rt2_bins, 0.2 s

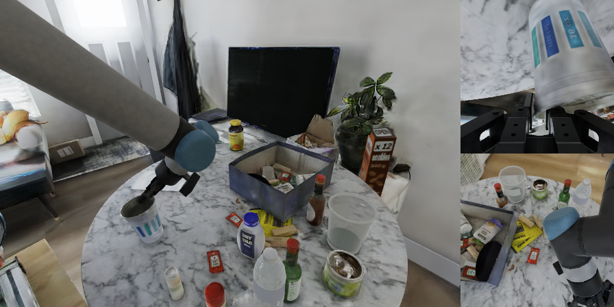R 385 140 137, -46 56 -69, -84 -53 13, 11. Camera 150 -422 551, 67 59 -46, 64 -77 -5

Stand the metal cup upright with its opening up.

0 128 126 127 133 136 121 255
